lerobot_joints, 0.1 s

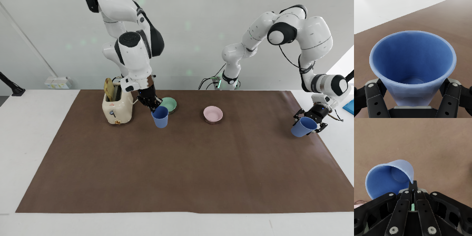R joints 13 1 10 -110 5 115 47, 525 -148 208, 5 10 -99, -42 -90 -11, 3. L joints 14 27 32 -111 -80 90 137, 562 647 84, 58 -73 -37, -78 -62 0, 73. Camera 995 -37 788, -59 1 -81, 0 100 1
{"right_j1.pos": 12.7, "right_j2.pos": 1.0, "right_j3.pos": 10.4, "right_j4.pos": -109.6, "right_j5.pos": 4.6, "right_j6.pos": 114.7, "right_j7.pos": 47.4, "right_grip.pos": 4, "left_j1.pos": 14.2, "left_j2.pos": 27.3, "left_j3.pos": 31.5, "left_j4.pos": -110.9, "left_j5.pos": -79.6, "left_j6.pos": 89.9, "left_j7.pos": 137.0, "left_grip.pos": 83}

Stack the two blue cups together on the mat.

{"right_j1.pos": 13.0, "right_j2.pos": 2.0, "right_j3.pos": 11.0, "right_j4.pos": -106.4, "right_j5.pos": 4.0, "right_j6.pos": 112.1, "right_j7.pos": 49.5, "right_grip.pos": 0, "left_j1.pos": 10.9, "left_j2.pos": 23.0, "left_j3.pos": 30.4, "left_j4.pos": -115.6, "left_j5.pos": -76.6, "left_j6.pos": 91.4, "left_j7.pos": 138.5, "left_grip.pos": 37}
